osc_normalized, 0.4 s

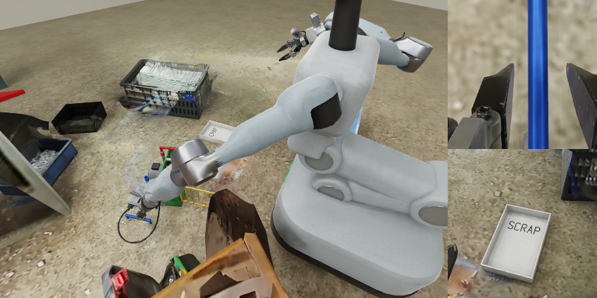R 303 -437 543, 74 33 -58, 42 -91 1, 101. L 585 470 72, 48 13 -87, 27 -96 0, 32. Camera -36 773 1090, 34 -62 -71, -88 -48 0

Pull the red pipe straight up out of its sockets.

[0.000, 0.000, 0.000, 0.000, 0.000, 0.000, -1.00, -0.024, -0.006, 0.123, 0.000, 0.000, 0.000, 0.37]
